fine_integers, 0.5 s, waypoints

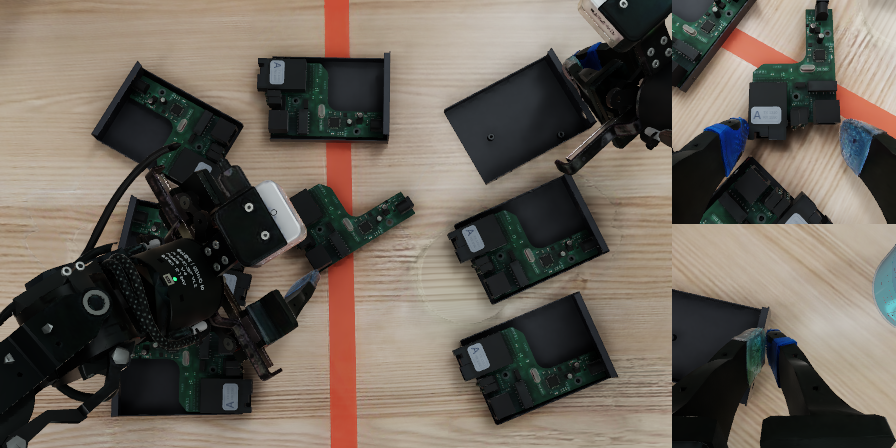R 388 -183 37, 49 42 -76, 66 -75 0, 0. L 256 37 21, 36 -60 -72, -86 -50 -1, 58. Camera 152 -7 705, 17 1 -99, -1 -100 -1
38755,-18325,3654,-25682,-9614,-9453,0,25634,3654,2126,22644,-13097,9303,5835

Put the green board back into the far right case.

38758,-18319,3659,-25680,-9621,-9456,0,28584,-1490,5458,22581,-13189,9363,4150
